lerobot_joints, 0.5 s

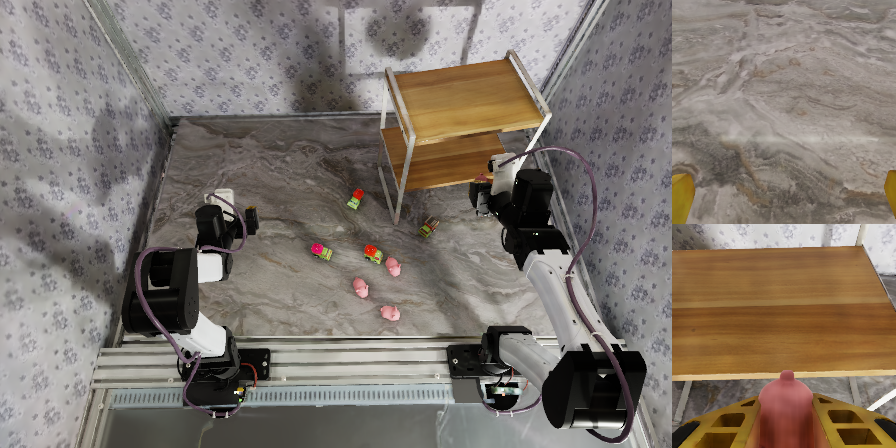R joints -1 60 42 -12 -9 -5, 347 -285 211, 86 13 -48, 15 -99 0, 20. L joints 2 90 23 38 1 1, 381 325 61, 87 4 -49, 4 -100 -2, 93. Camera -149 33 951, 48 1 -88, -1 -100 -2
{"right_j1.pos": -1.0, "right_j2.pos": 59.6, "right_j3.pos": 42.2, "right_j4.pos": -11.6, "right_j5.pos": -9.0, "right_j6.pos": -5.0, "right_grip.pos": 22, "left_j1.pos": 1.8, "left_j2.pos": 89.8, "left_j3.pos": 22.8, "left_j4.pos": 38.2, "left_j5.pos": 0.9, "left_j6.pos": 1.0, "left_grip.pos": 100}

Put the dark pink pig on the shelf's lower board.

{"right_j1.pos": 1.2, "right_j2.pos": 72.4, "right_j3.pos": 43.0, "right_j4.pos": 4.1, "right_j5.pos": -7.6, "right_j6.pos": -3.6, "right_grip.pos": 0, "left_j1.pos": 1.8, "left_j2.pos": 89.8, "left_j3.pos": 22.8, "left_j4.pos": 38.2, "left_j5.pos": 0.9, "left_j6.pos": 1.0, "left_grip.pos": 100}
